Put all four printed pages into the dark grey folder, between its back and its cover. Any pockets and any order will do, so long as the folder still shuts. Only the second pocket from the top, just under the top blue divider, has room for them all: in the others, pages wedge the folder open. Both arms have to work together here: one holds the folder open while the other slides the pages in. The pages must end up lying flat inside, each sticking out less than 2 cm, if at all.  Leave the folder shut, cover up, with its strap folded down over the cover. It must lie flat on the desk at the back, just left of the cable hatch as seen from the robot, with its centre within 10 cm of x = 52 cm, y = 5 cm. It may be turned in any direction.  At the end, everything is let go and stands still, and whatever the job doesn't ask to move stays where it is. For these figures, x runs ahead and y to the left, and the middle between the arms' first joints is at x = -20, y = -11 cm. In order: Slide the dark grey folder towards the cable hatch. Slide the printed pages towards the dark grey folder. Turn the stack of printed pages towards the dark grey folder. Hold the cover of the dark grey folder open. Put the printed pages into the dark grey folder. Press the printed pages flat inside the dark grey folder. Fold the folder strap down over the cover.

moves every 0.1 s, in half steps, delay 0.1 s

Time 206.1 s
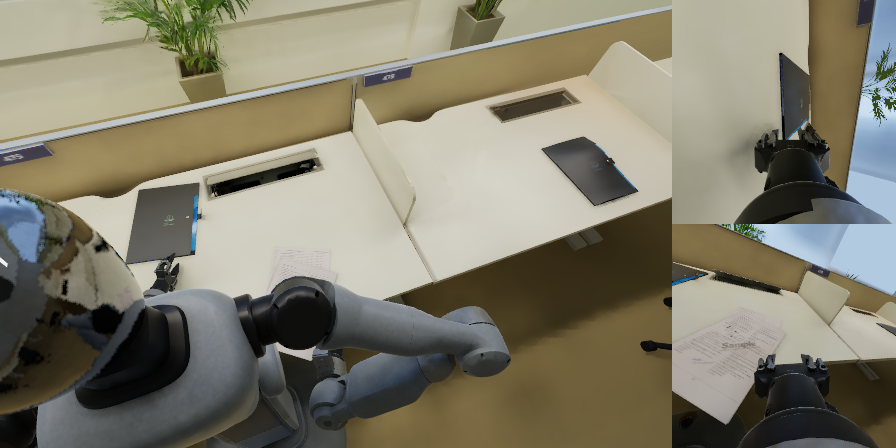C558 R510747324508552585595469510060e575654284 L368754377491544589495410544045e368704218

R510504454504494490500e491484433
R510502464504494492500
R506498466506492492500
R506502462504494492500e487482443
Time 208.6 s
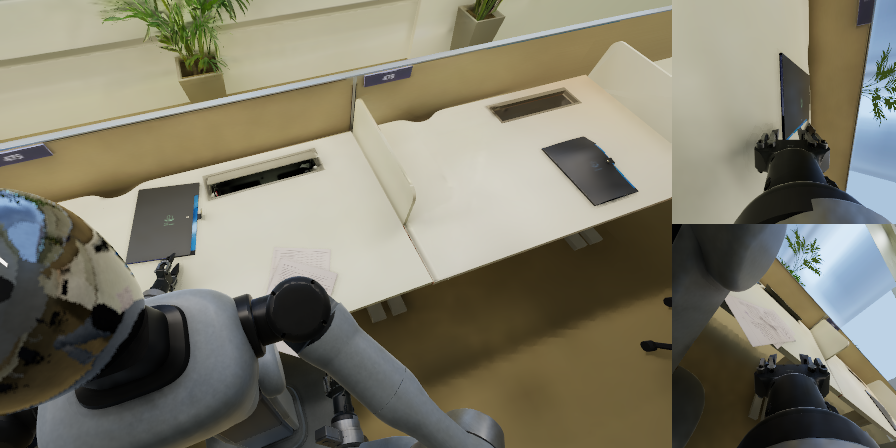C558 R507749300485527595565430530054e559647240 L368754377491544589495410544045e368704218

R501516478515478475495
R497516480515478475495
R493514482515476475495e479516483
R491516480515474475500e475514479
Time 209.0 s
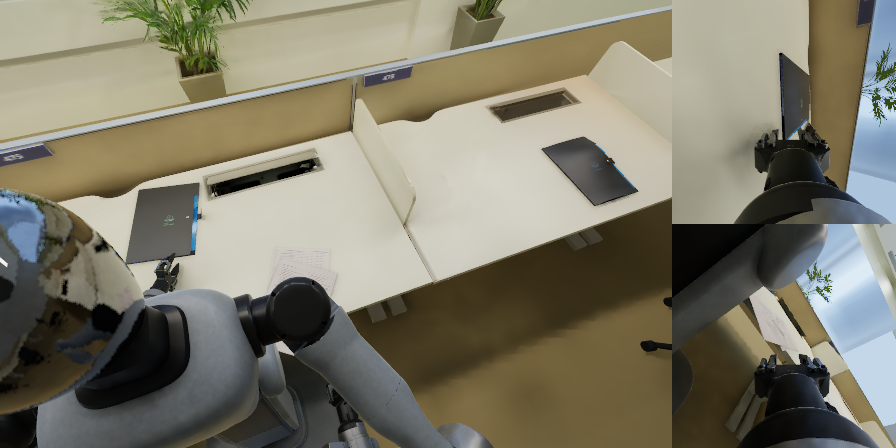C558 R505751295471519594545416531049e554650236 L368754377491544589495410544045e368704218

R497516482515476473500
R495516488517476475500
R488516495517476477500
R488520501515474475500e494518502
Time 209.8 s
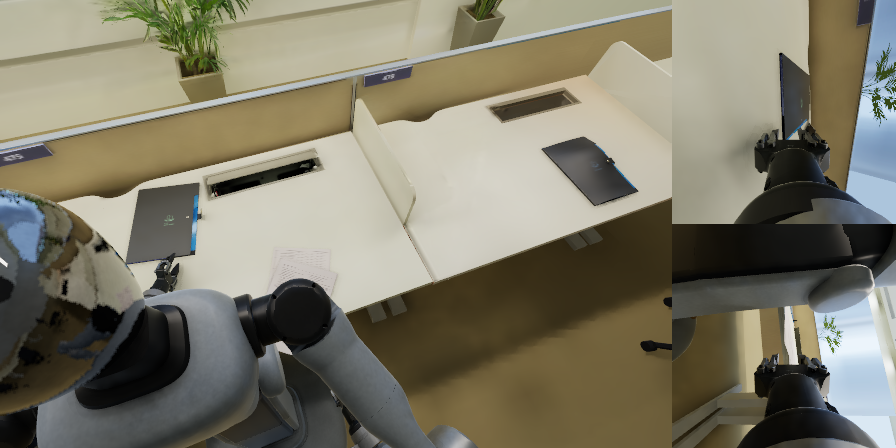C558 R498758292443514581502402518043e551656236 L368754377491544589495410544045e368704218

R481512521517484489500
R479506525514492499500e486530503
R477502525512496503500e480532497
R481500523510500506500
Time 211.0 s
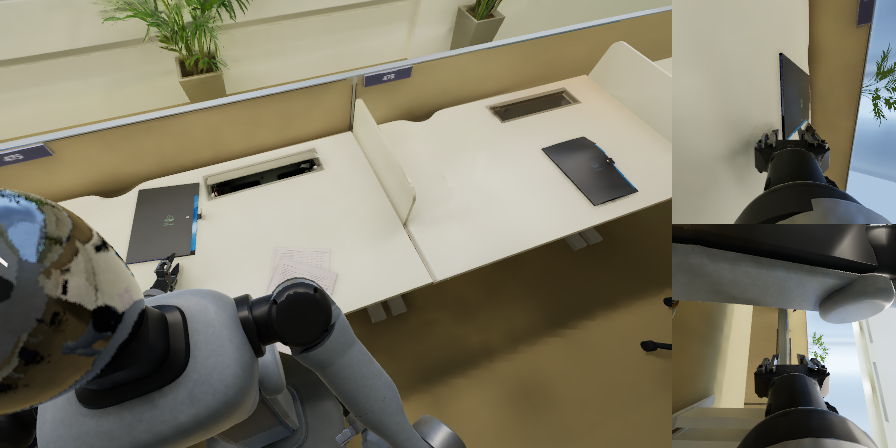C558 R490760300435501576499400501041e548668239 L368754377491544589495410544045e368704218

R496500508
R500500504500500500465
R500498502500500500465
R500498502500500500476
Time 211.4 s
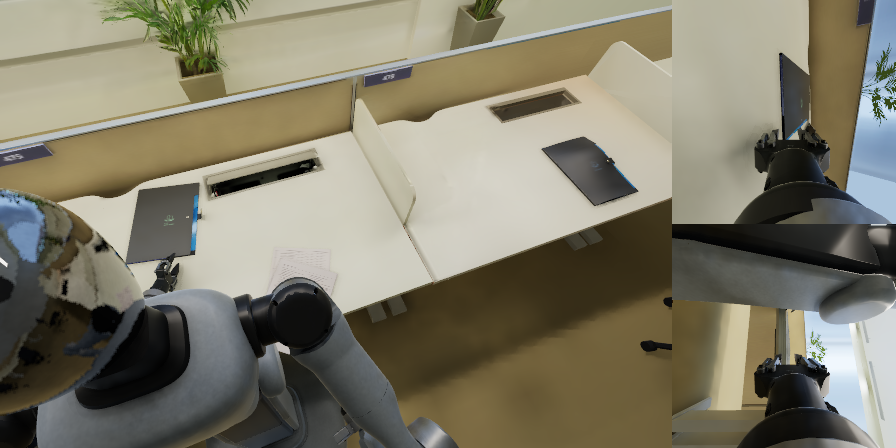C558 R489760301436499577500400500020e546670238 L368754377491544589495410544045e368704218

R500498502500500500494
hold
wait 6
R516500509500496500500
R533500520500490500500
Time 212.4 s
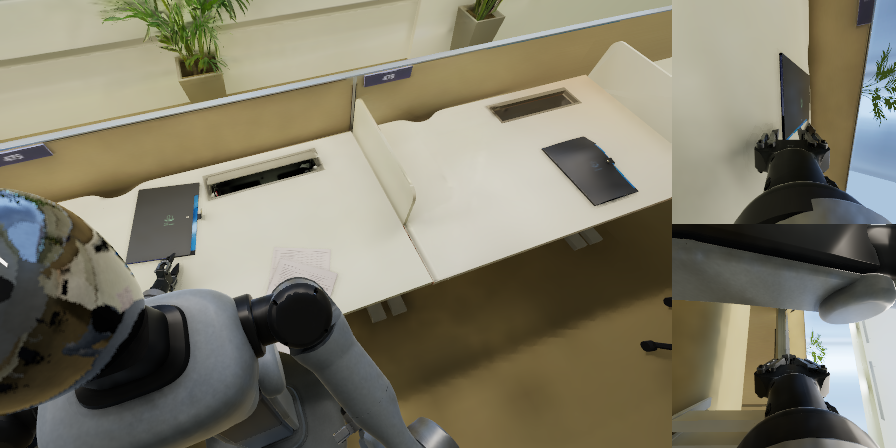C558 R489760301435500576501400500003e546669239 L368754377491544589495410544045e368704218

R543500528502488500500
R543500530502488500500
R541502528500488498500
R541502528500488498500
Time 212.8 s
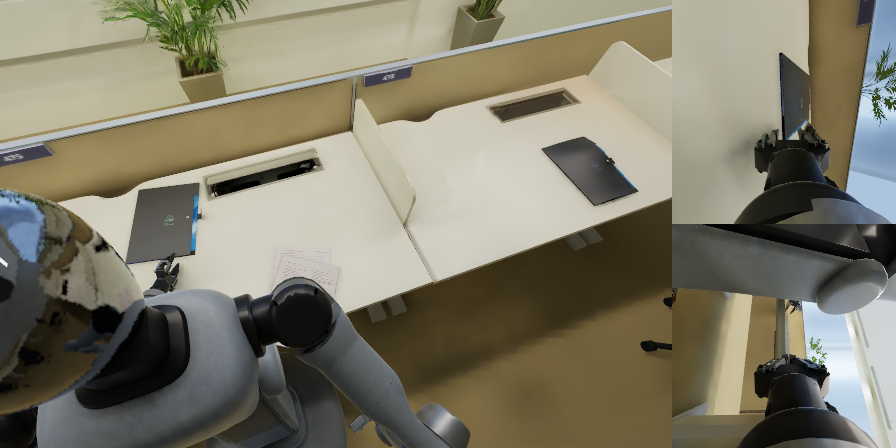C558 R497760306429499571501400500003e552669245 L368754377491544589495410544045e368704218

R533500530502488500500
R526500533502488500500
R516500537502490500500
R508500534502492500500
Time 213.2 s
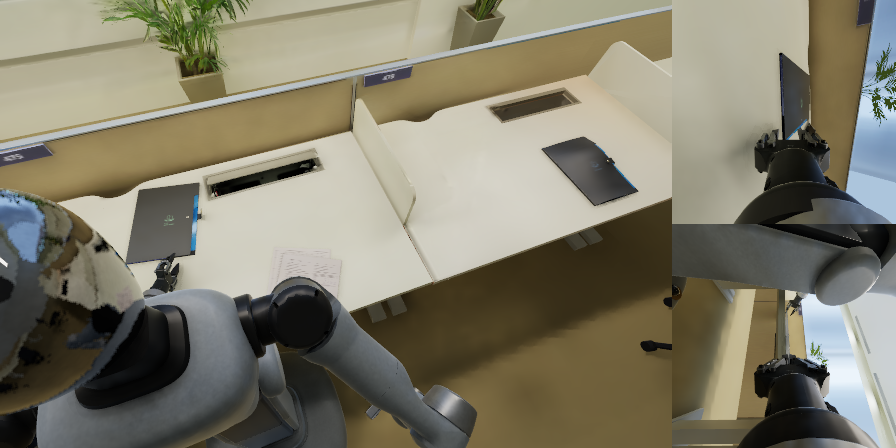C558 R503760312424499565501400500003e557670252 L368754377491544589495410544045e368704218

R501500526500494500500
R499500520500494500500
R497500518
R497500518500496500500e498504502
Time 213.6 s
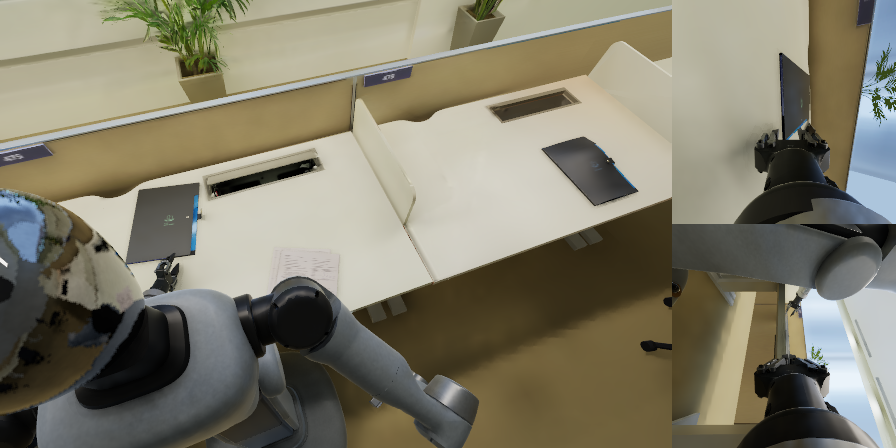C558 R504760318421499561501400500003e559670256 L368754377491544589495410544045e368704218

R497500512
R497498514
R494500510
R493500512
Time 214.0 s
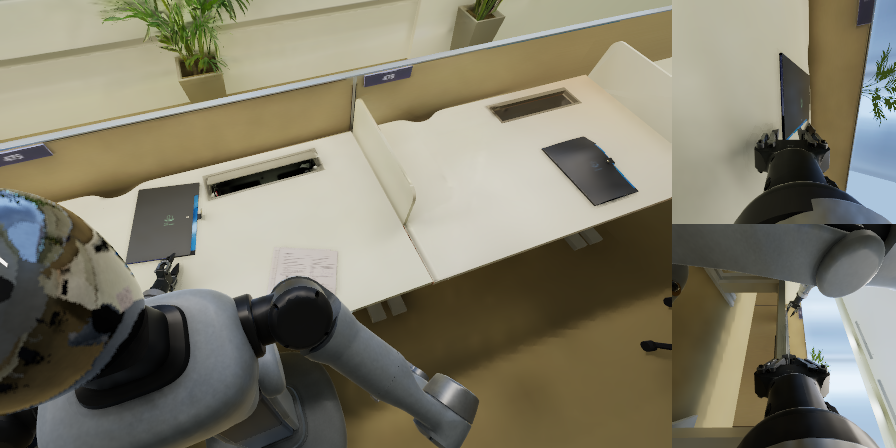C558 R504760320420500560500400500003e559671256 L368754377491544589495410544045e368704218

R493500512502498500500
R496500508
R498500504
hold
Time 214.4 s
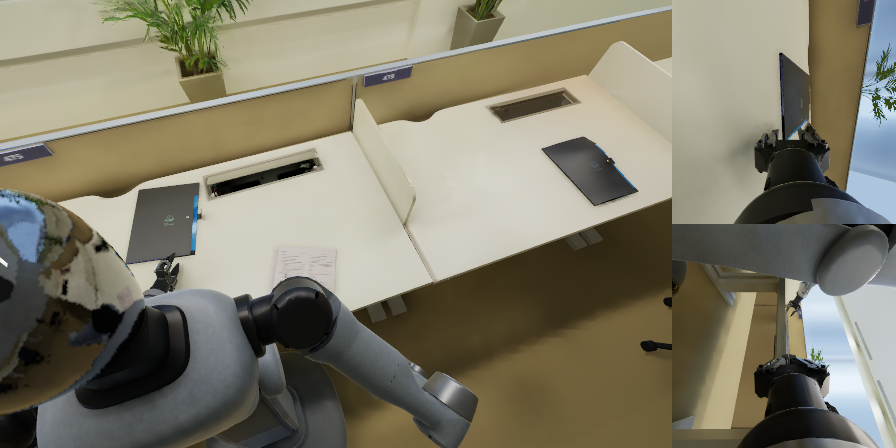C558 R503760322420499560500400499003e559671257 L368754377491544589495410544045e368704218

hold
R500500500500500500519
R500500500500500500519
R500500500500500500514
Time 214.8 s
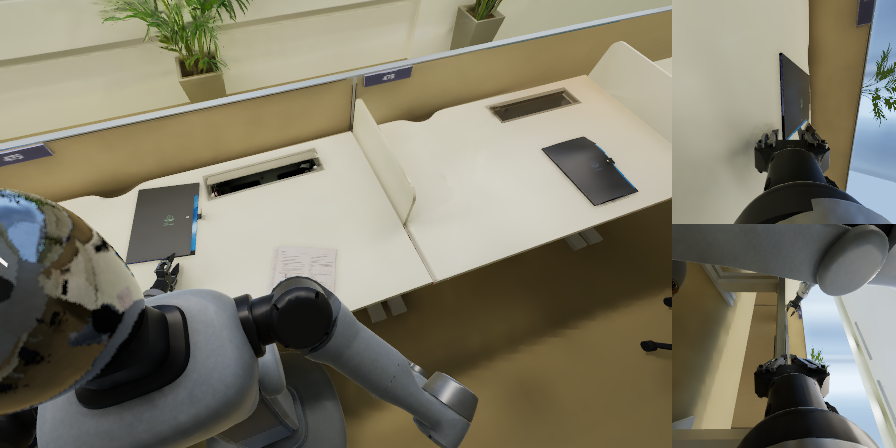C558 R503760322420499560500400499013e559671257 L368754377491544589495410544045e368704218

hold
hold
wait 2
R490502497500496500500
R482502495500494500500
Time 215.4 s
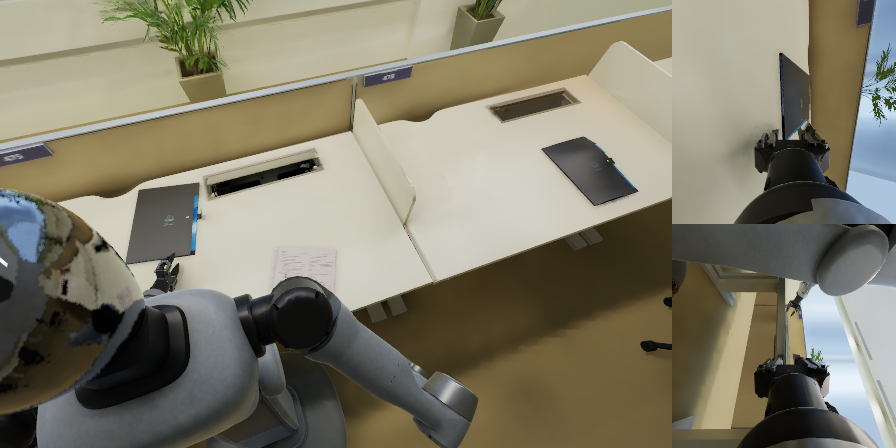C558 R502760322419499559500400499022e559671257 L368754377491544589495410544045e368704218

R482500497500494500500
R488500499
R490500499
R488500497500496500500
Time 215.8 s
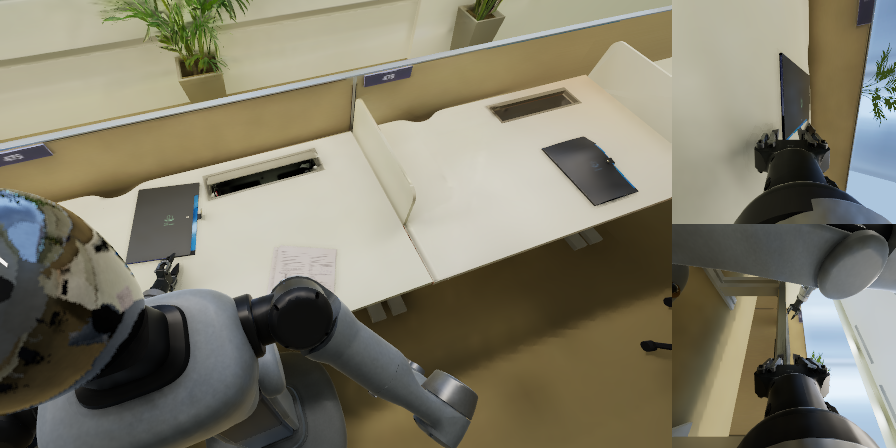C558 R500760321418499557500400499022e559671258 L368754377491544589495410544045e368704218

R486500495
R486500497500496500500
R486500497
R492498500500498502483
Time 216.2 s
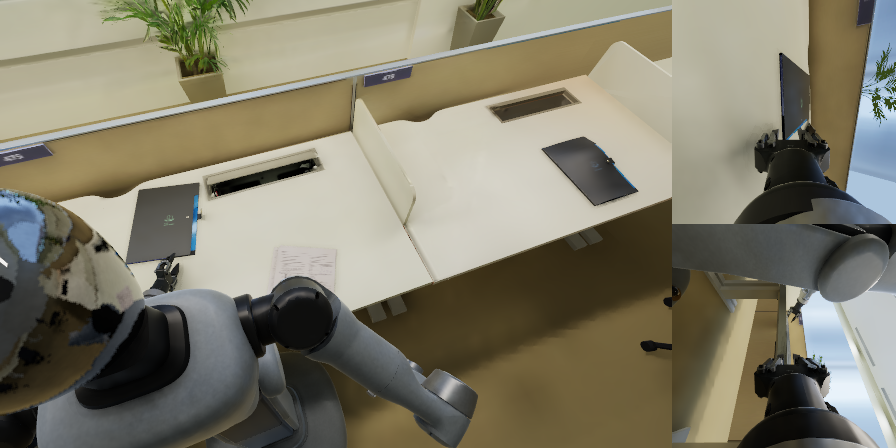C558 R498761321416500555500400500022e559671258 L368754377491544589495410544045e368704218

R496498500500498502483
R500500500500498500490
hold
hold
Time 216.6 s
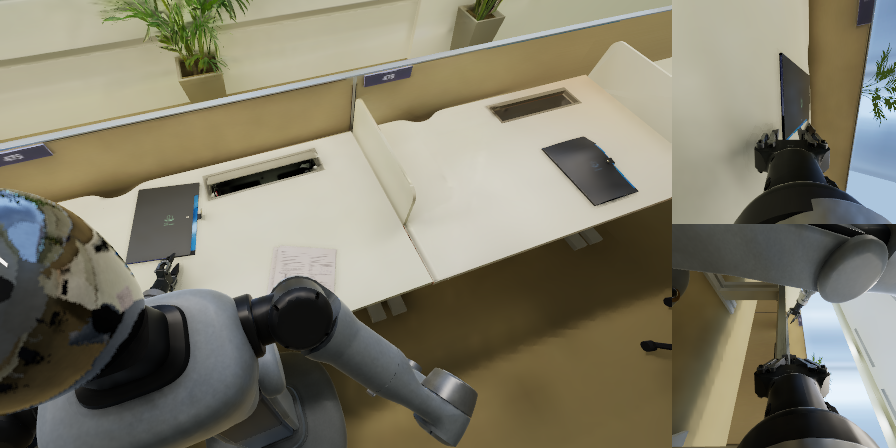C558 R497760321416499554501400500004e559672259 L368754377491544589495410544045e368704218

hold
hold
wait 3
R503500486500516500500
R507500474500532500500
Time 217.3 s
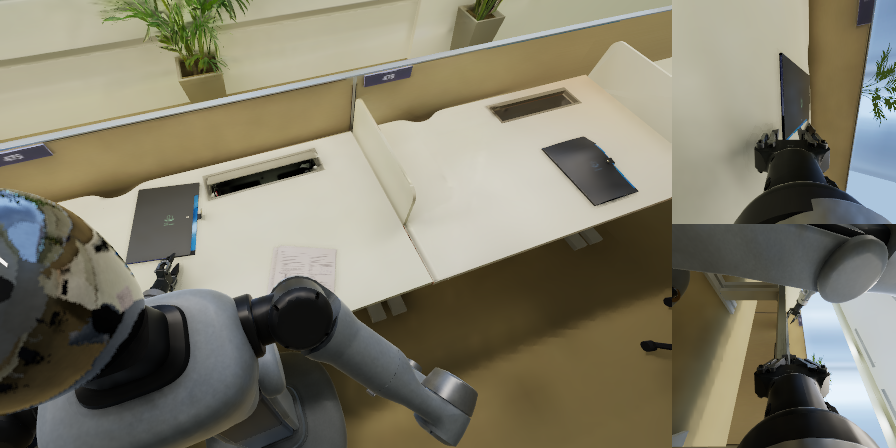C558 R497760321417499555500400499004e558671257 L368754377491544589495410544045e368704218

R506500458498538502500
R508500462500538500500
R510500466500538500500
R508500464498538502500
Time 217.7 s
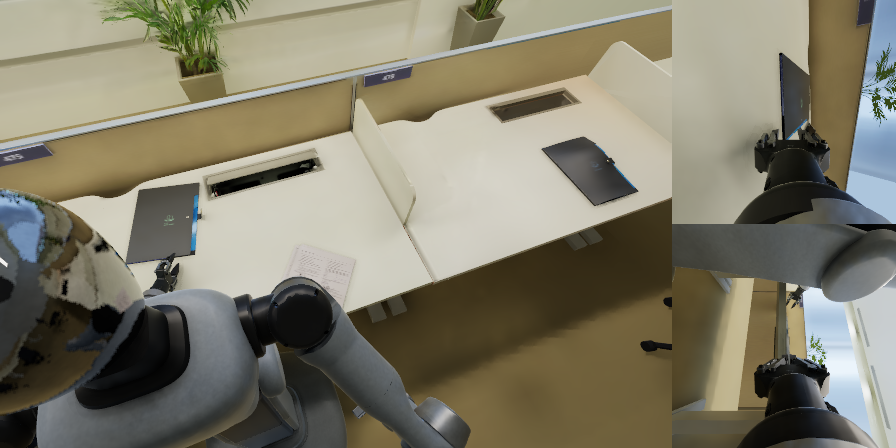C558 R499761314433499574500400499004e551670244 L368754377491544589495410544045e368704218

R508498466498536500500
R507498472500530500500
R507500478500524500500
R507500488500514500500
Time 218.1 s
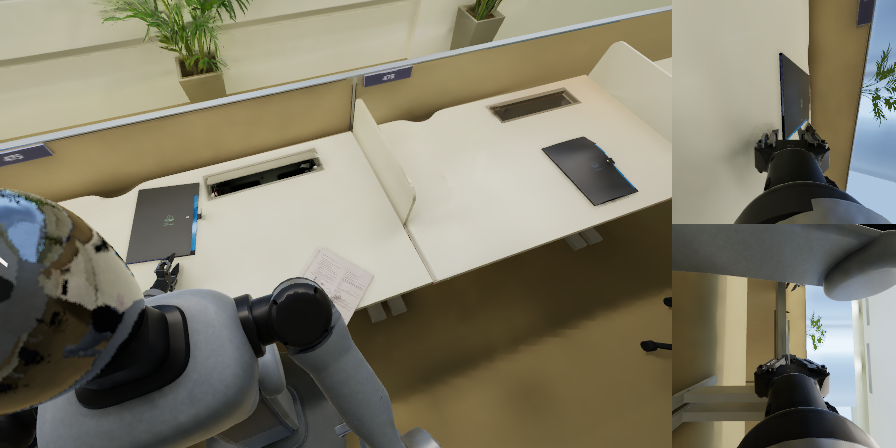C558 R500760308452499588500400499004e541670234 L368754377491544589495410544045e368704218

R505500488500512500500
R506500490500512500500
R505500486500514500500
R507500486500514500500
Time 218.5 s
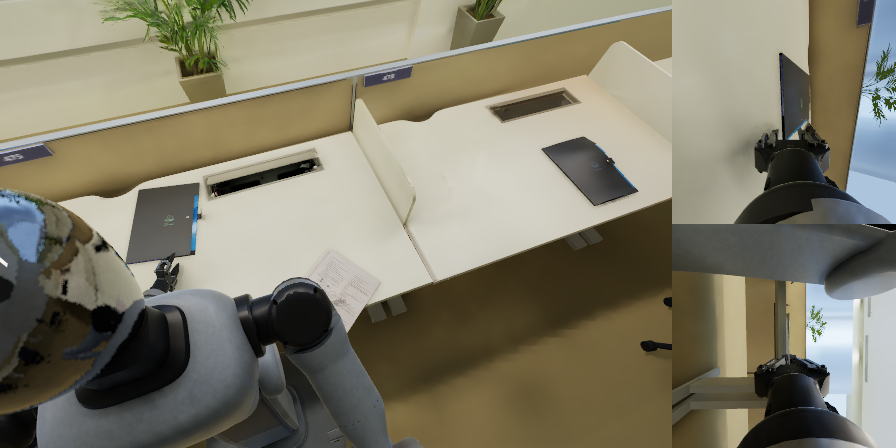C558 R501761306460499592500400499004e536670230 L368754377491544589495410544045e368704218

R505500486500514500500
R505500488500512498500
R504498492500508500500
R504498498
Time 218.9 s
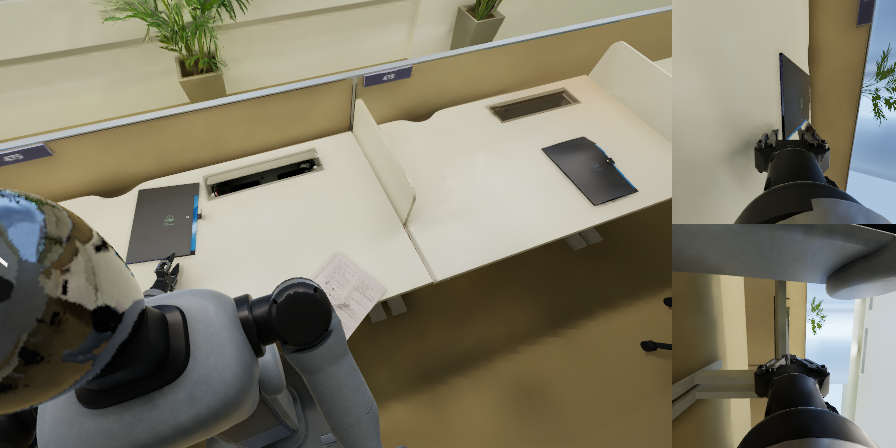C558 R501761304467499594500400499004e532670228 L368754377491544589495410544045e368704218

hold
hold
hold
hold
hold
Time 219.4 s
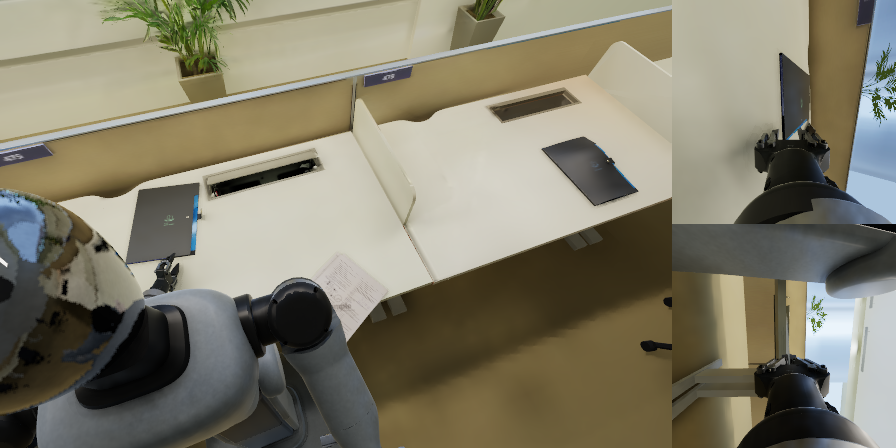C558 R502760303468499595500400499004e532670227 L368754377491544589495410544045e368704218

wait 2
R500500500500500500517
R500500500500500500517
R500500500500500500512
hold
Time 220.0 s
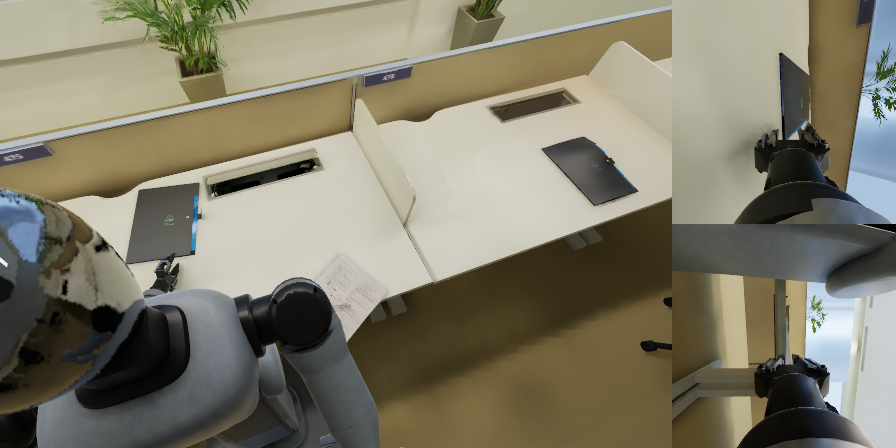C558 R502760304468499595500400499018e532670227 L368754377491544589495410544045e368704218

hold
hold
hold
R508500502498500500515
R518500505498498498515
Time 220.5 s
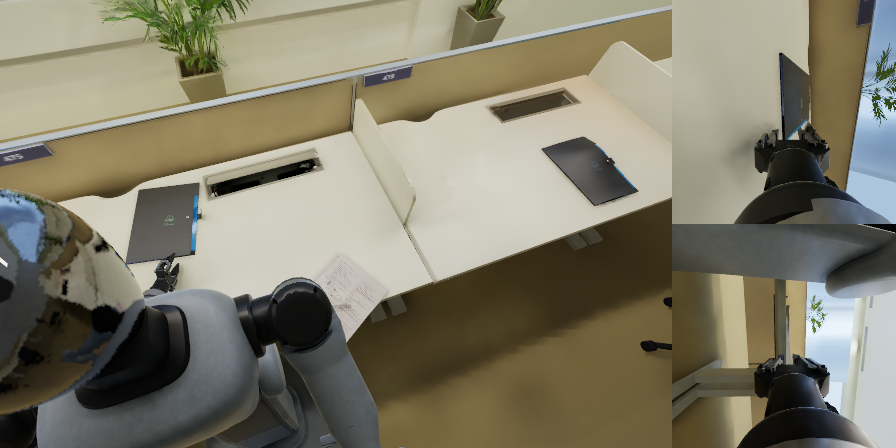C558 R502760304468499595501400499022e532669227 L368754377491544589495410544045e368704218

R544500506494496496514
R566500509488494495506
R554498505490494496500
R552494507490494497500
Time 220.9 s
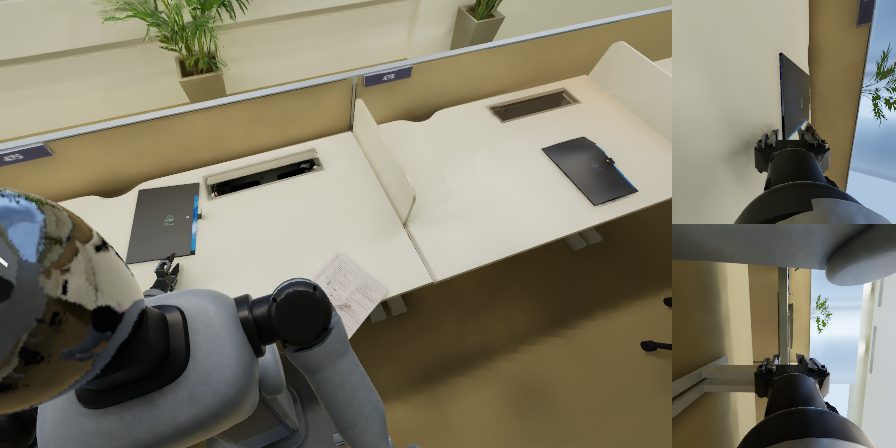C558 R511760305466505594498400505037e538665228 L368754377491544589495410544045e368704218

R562494509484494499500
R556492509486494497500
R537484512484496503505
R529478515476498509505
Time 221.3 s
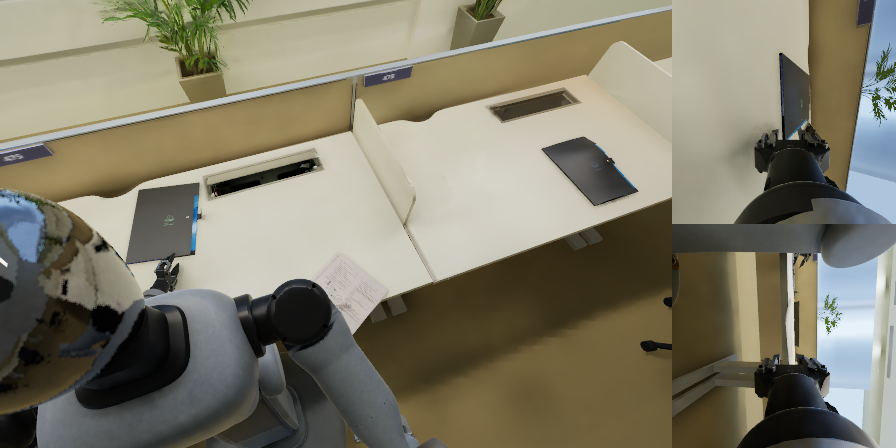C558 R522759306464515592498401515038e546656231 L368754377491544589495410544045e368704218

R523466517471496513505
R513462517471498515500
R509460518471498517500e535414518
R507460518471498517500e533416524
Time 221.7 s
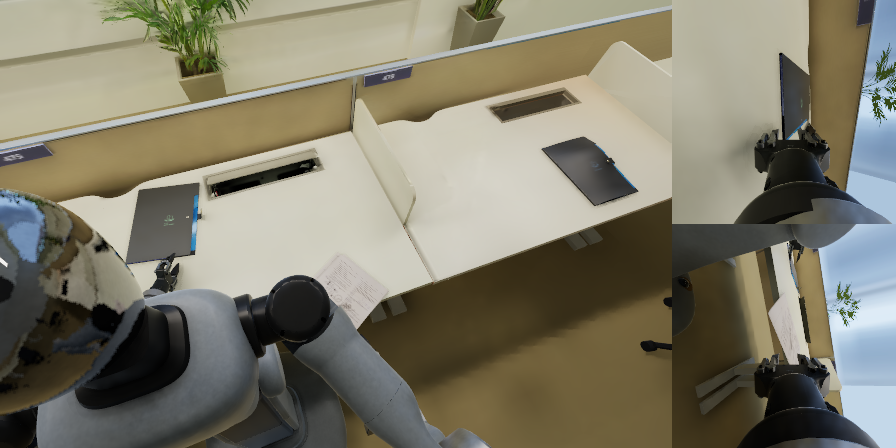C558 R527754309462531587508407536043e554641234 L368754377491544589495410544045e368704218

R505474514486498509500
R496490504
hold
hold
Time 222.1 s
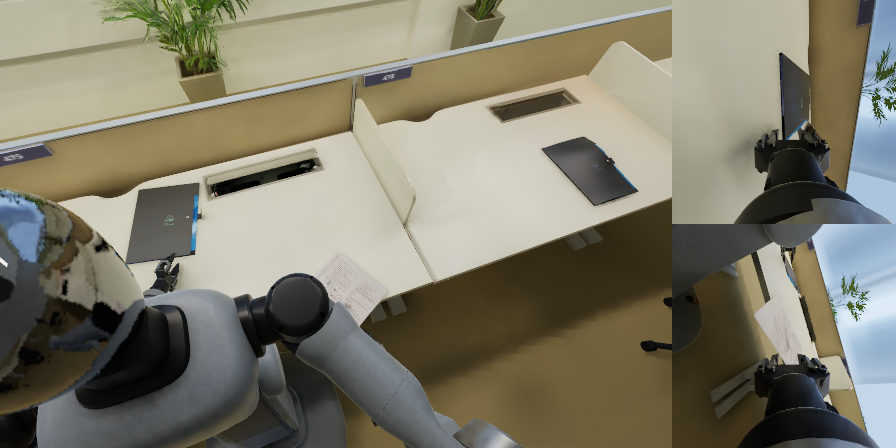C558 R528750311459536584513411545043e558633236 L368754377491544589495410544045e369705218

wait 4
R502508502512494493500 L518488509500494500500
R506516504525488487500 L533478518500488500500
R510530508529490485500 L545478526502490498500
R508538508529490483500 L533486528504492498500
R499544512529490485500 L517502525502494500500e497512528
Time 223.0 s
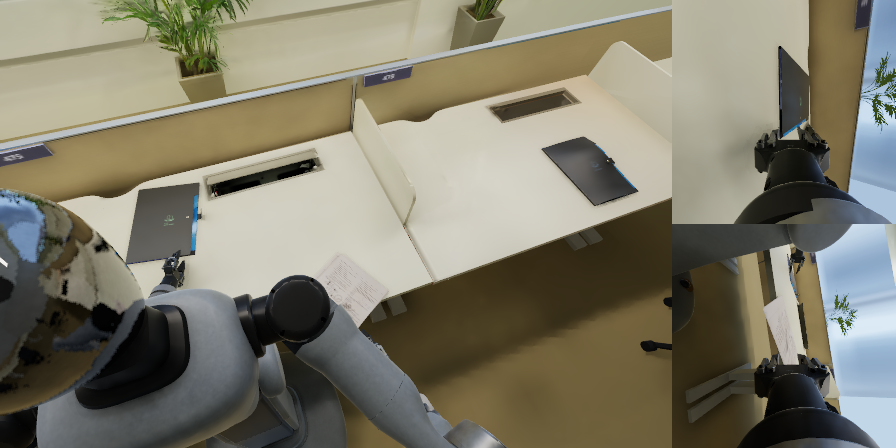C558 R528753312454525585502404529043e556643237 L373752380485544588492410544045e374707221

R497548518527490487500 L509516518e481508529
R489536529522496495500 L501516516
R484520537516500501500e474564507 L499514514
R478508537512500503500e476546501 L497508514
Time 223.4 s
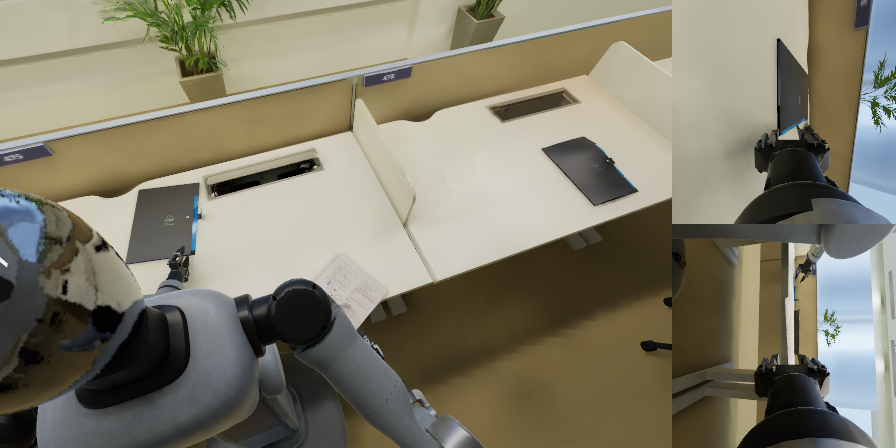C558 R526760317450512586495401511043e552660239 L375754384483544588491410543045e373709226

R484502537510502504500 L501504512e479502517
R486500531510502504500 L502504508e473500517
R491500518 L500504504
R491502512502500502500 L500502504
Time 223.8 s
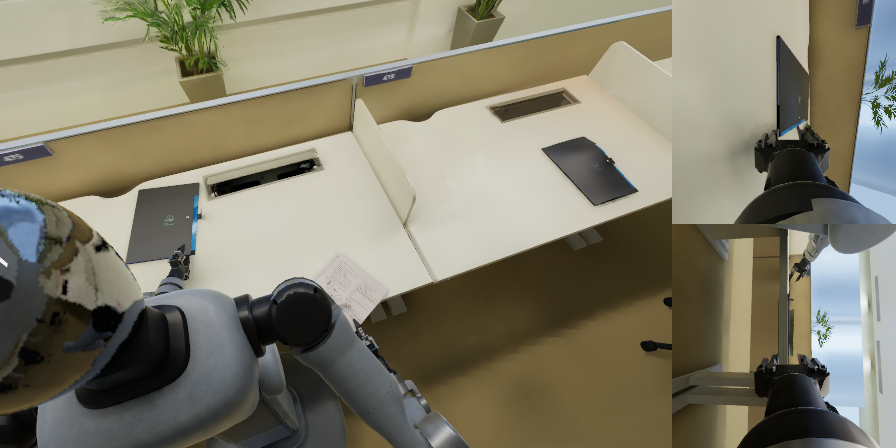C558 R522760324450505587497400504043e549667240 L374754385483544588491410543045e370709228

R491500512502500502500 L500502506
R491500514504500502500e484516497 L500502506
R493502512e482516495 L500502504e482498509
R497500514504502502500 Le479498511
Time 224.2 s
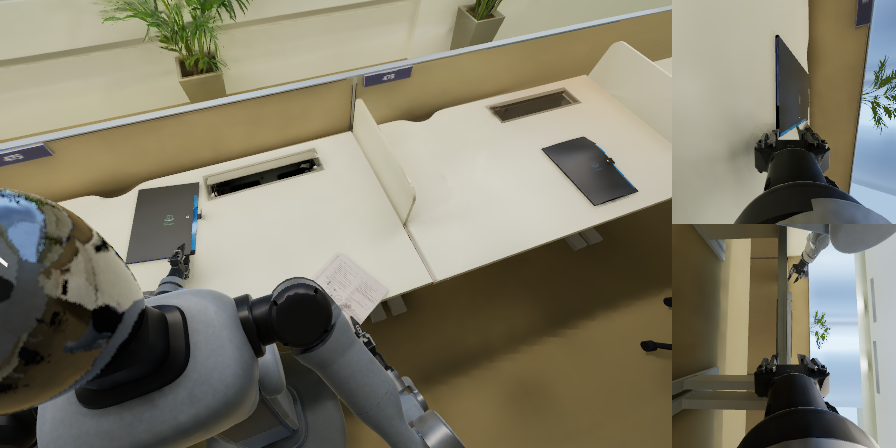C558 R520760326449502586499400502043e548670241 L374754386483544588491410543045e369709229

R495500512 L500500504
R495500512504502502500 L500502504
R496502508 L498502504
R496502504502502500462 L498500504500498500460
